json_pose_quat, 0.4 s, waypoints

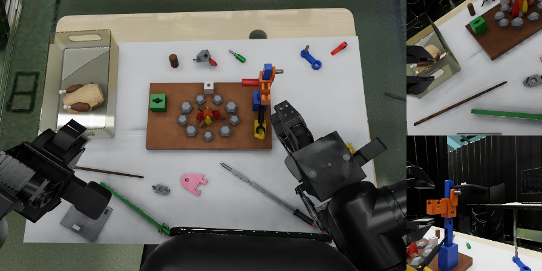R 379 -98 164, 88 48 -1, 0 -1 -100, 47. L 330 311 121, 50 -5 -86, -70 56 -44, 22. Camera 137 8 821, 29 6 -96, 1 -100 -6
{"right": {"position": [0.379, -0.098, 0.164], "rotation": [0.604, -0.611, 0.360, -0.363], "gripper": 0.047}, "left": {"position": [0.330, 0.311, 0.121], "rotation": [0.219, -0.445, 0.856, -0.145], "gripper": 0.022}}

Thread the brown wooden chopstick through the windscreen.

{"right": {"position": [0.378, -0.098, 0.164]}, "left": {"position": [0.306, 0.336, 0.067], "rotation": [0.052, -0.622, 0.781, -0.032]}}
